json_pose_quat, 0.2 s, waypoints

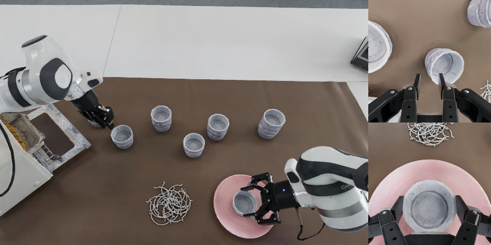R 359 -184 47, 3 71 -70, 100 -4 0, 77. L 618 277 88, -11 -31 -94, -31 -89 33, 32. Camera 151 16 792, 56 -2 -83, 0 -100 2
{"right": {"position": [0.359, -0.184, 0.047], "rotation": [0.268, -0.663, -0.640, -0.280], "gripper": 0.077}, "left": {"position": [0.618, 0.277, 0.088], "rotation": [0.164, 0.972, -0.165, -0.031], "gripper": 0.032}}

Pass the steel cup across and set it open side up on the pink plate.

{"right": {"position": [0.359, -0.188, 0.040], "rotation": [0.269, -0.662, -0.641, -0.279], "gripper": 0.036}, "left": {"position": [0.614, 0.270, 0.064], "rotation": [0.164, 0.972, -0.163, -0.030], "gripper": 0.031}}
